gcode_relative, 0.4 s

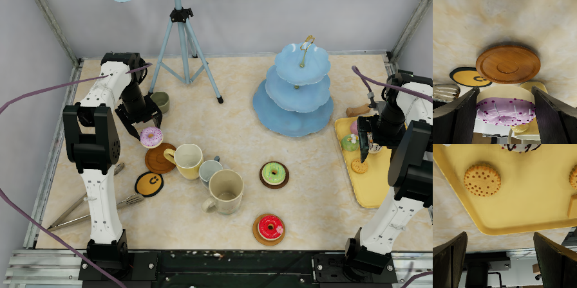R 284 -400 90, -7 -3 -100, -9 -100 3, 75. L 373 255 80, -13 -5 -99, 56 -82 -3, 59. Camera -172 9 979, 49 4 -87, 1 -100 -4

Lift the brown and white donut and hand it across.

T1 G91 G1 X1.2 Y-0.1 Z0.0 A-1.2 B0.3 C-37.3 S76.1
T2 G91 G1 X1.5 Y-1.3 Z2.3 A-0.1 B-0.4 C0.1 S57.0
